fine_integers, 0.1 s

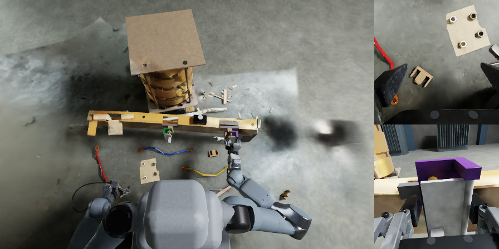R 458 -333 340, 99 -6 -14, -7 -100 -1, 54. L 154 378 234, 43 -7 -90, -15 -99 0, 101. Camera 57 -22 1546, 36 -2 -93, -2 -100 1
45848,-33331,34040,23414,-841,20356,5421,15434,37795,23408,30219,-2315,6920,10140

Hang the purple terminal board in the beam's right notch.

45889,-33335,33918,23336,-1013,20266,3984,15441,37810,23408,30217,-2324,6918,10140
